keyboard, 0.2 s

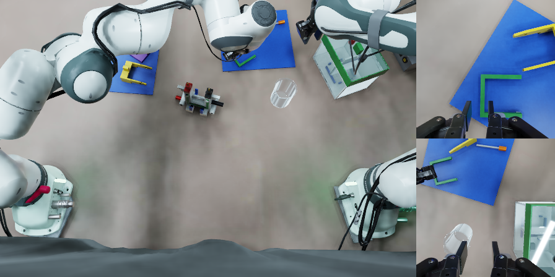R 311 883 581, 0 100 0, 93 0 35, 37. L 109 1077 641, -10 97 24, 82 -6 57, 25. Camera 1146, 1 96 29, 100 -1 0

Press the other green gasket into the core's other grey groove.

L> d1
